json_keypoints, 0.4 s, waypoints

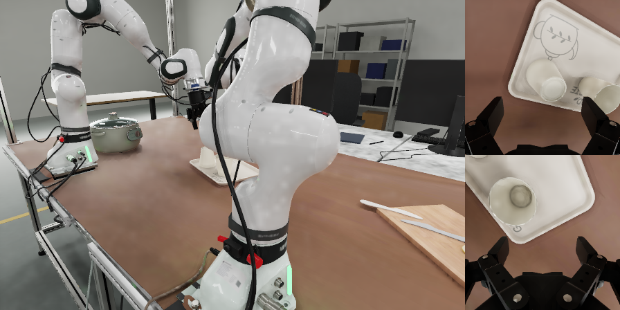R 389 -95 151, 1 0 -100, 72 -69 0, 88. L 422 147 168, 1 -26 -97, 16 -95 26, 88. Camera -379 -819 469, 68 66 -33, 70 -72 0
{"right": {"points": [387.9, -95.4, 270.9, 349.7, -57.7, 150.8, 427.7, -132.2, 151.1]}, "left": {"points": [420.7, 177.6, 284.4, 430.6, 95.2, 182.3, 413.0, 198.0, 154.6]}}

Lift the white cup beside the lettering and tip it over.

{"right": {"points": [380.2, -33.4, 245.1, 340.3, 3.3, 125.2, 418.3, -71.3, 125.0]}, "left": {"points": [425.6, 237.3, 324.8, 440.6, 133.3, 245.6, 421.7, 226.0, 193.8]}}
